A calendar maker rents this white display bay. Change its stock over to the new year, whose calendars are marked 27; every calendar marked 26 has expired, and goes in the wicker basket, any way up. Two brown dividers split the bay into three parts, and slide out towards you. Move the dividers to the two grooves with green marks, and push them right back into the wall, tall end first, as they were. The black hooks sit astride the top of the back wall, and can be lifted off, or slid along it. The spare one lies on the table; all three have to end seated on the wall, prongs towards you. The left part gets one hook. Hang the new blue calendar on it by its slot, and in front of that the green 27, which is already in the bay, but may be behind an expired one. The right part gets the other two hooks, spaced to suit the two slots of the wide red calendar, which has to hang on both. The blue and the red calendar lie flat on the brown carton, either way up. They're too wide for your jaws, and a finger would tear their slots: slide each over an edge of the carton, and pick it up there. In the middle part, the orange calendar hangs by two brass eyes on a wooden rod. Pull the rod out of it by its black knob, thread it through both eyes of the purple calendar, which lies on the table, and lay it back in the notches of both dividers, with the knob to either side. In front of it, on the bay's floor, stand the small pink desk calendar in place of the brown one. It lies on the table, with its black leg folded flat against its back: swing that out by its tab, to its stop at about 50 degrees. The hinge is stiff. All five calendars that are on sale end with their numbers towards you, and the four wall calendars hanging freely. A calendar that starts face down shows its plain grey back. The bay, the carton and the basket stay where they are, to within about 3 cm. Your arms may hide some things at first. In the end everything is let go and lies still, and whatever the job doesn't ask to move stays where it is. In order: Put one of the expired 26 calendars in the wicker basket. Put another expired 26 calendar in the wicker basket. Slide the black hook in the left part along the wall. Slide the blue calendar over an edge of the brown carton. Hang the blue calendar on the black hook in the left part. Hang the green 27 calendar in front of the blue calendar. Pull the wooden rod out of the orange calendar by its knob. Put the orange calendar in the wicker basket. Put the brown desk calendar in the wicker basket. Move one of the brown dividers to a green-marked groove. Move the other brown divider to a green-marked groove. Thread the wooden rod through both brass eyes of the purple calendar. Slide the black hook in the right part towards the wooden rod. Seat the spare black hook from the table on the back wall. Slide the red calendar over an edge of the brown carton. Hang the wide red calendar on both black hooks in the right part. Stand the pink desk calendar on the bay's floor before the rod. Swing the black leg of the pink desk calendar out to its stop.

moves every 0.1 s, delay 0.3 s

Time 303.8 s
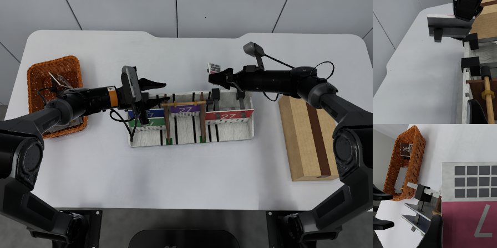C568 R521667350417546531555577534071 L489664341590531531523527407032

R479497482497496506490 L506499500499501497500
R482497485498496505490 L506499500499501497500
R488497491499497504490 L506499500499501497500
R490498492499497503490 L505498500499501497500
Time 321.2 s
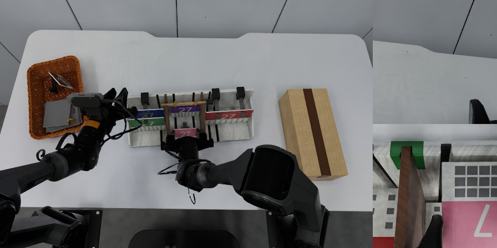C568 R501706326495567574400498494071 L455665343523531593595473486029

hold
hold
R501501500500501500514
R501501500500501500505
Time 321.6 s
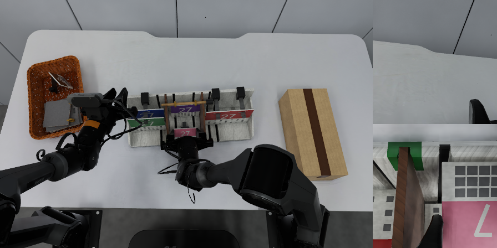C568 R501706327494566575400498494071 L455665343523531593595473486029

hold
hold
hold
hold
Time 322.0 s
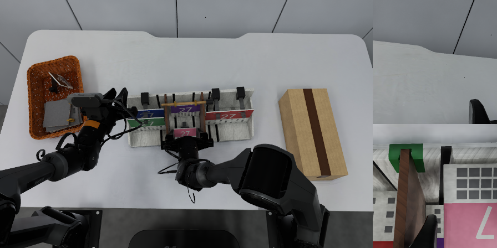C568 R501707327495567574400498495076 L455665343523531593595473486029

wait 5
R500498499
R500498499
R501497498
R501495497
R501493494
R501490492
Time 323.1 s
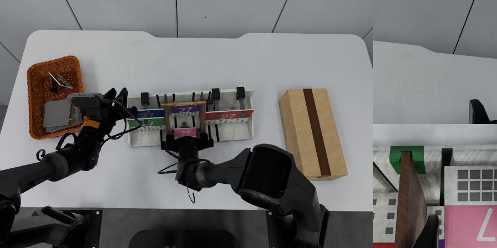C568 R502707327495567574400498495076 L455665343523531593595473486029

R502488488500499500505
R504486486500499499505
R507484483500500499506
R508481481500501499500
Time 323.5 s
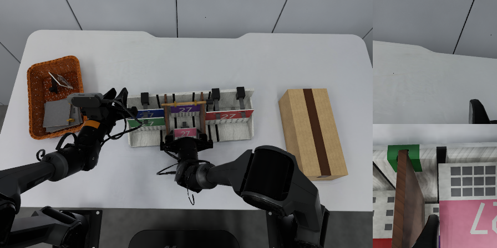C568 R501705325494567574400497495078 L455665343523531593595473486029

R514479484499507503500
R519477488498512506500
R525477492497516510500
R527477494496518511500
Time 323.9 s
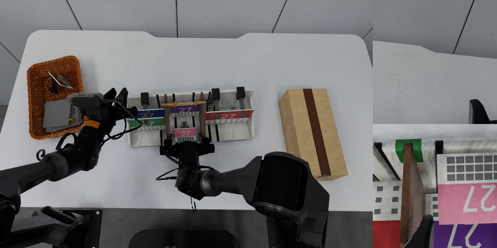C568 R502699319494567574400495497083 L455665343523531593595473486029

R528477494496519513500
R528478494495520514500
R528479494495520514500
R528480495495520514500
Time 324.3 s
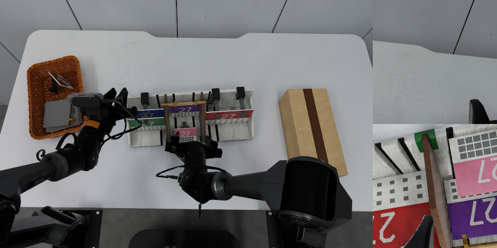C568 R508691317498570572403482515083 L455665343523531593595473486029

R527481494495520514500
R527481494494519514500
R527482493494519514500
R527482492493519515500
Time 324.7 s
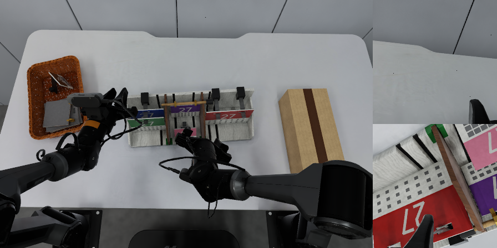C568 R515683315501573568413467536083 L455665343523531593595473486029

R526483492493519515500
R525484491493518515500
R524485491493518516500
R524485490493517516500
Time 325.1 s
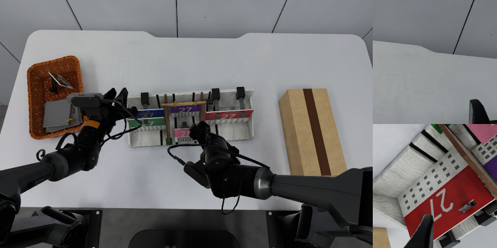C568 R522676313501578563429456556083 L455665343523531593595473486029

R523485490493517516500
R522485489493517517500
R522484489493517517500
R521485489493516518500
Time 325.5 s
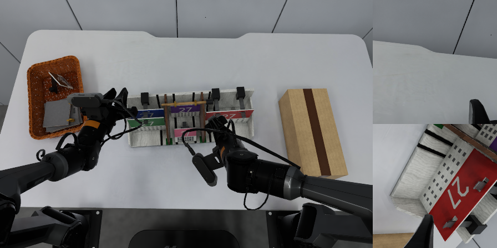C568 R528670311498582558451449570083 L455665343523531593595473486029

R520485488494516518500
R519485488494515518500
R519484488494515518500
R518483487495515519500
